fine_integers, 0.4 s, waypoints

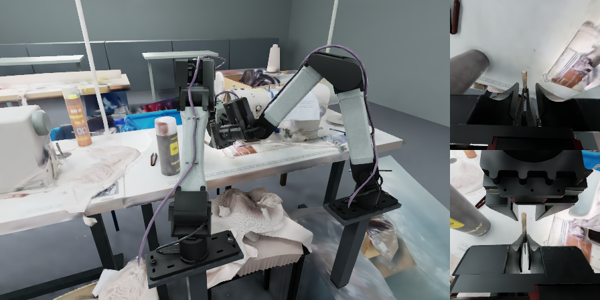R 396 75 83, 87 35 -35, 37 -93 1, 7. L 441 89 101, 21 9 -97, 37 -93 0, 36. Camera -394 322 480, 83 -31 -46, -35 -94 0
39647,7500,8329,-23728,-4700,-16582,662,44130,8890,10148,-30212,-5852,-3478,3615

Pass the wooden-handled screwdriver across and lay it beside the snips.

39648,7497,8329,-23729,-4699,-16584,0,43908,9455,7946,-30168,-5843,-3261,3732
